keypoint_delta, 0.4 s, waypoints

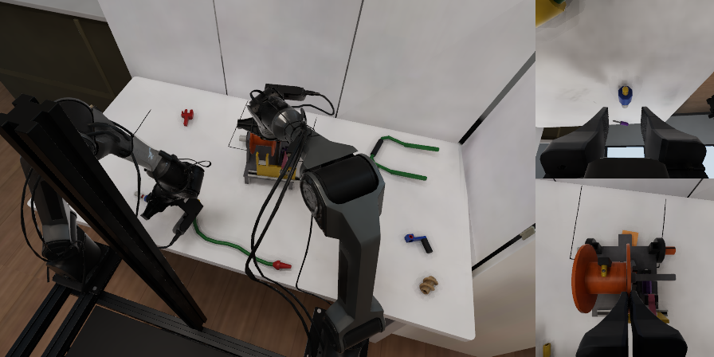R 15 626 579, 7 87 48, 99 0 -15, 3. L -300 750 464, -59 76 28, -45 -3 -89, 37. Camera 799, 0 82 57, 100 0 0

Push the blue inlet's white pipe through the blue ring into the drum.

R501500501505499501497499502 L496505502502501503498501495
